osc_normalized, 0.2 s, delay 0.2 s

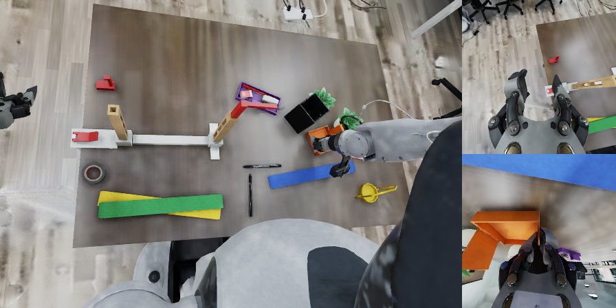R 397 -356 24, 25 8 -96, -31 95 0, 3. L 434 490 270, 82 -16 -56, -19 -98 0, 47. Camera 141 208 875, 24 -26 -94, -6 -96 26

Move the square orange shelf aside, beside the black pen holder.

[-0.007, -0.002, 0.002, -0.001, 0.004, 0.001, 1.00, 0.000, 0.000, 0.000, 0.000, 0.000, 0.000, 0.22]
